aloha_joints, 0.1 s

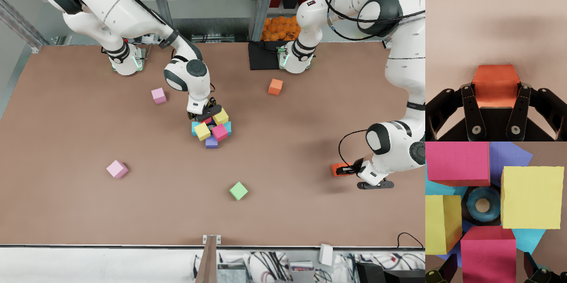R joints 27 29 25 -110 -17 135 33, 391 -38 92, 0 0 -100, 50 -87 0, 88. L joints 14 42 -5 -93 5 135 5, 679 656 38, 0 -1 -100, 5 -100 1, 57. Camera 830 28 935, -33 -2 -94, 0 100 -2
[0.249, 0.738, -0.086, -1.620, 0.081, 2.363, 0.085, 0.64, 0.478, 0.511, 0.440, -1.913, -0.298, 2.362, 0.568, 1.00]

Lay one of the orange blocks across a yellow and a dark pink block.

[0.247, 0.732, -0.084, -1.625, 0.085, 2.360, 0.078, 0.18, 0.474, 0.500, 0.444, -1.920, -0.293, 2.359, 0.566, 1.00]
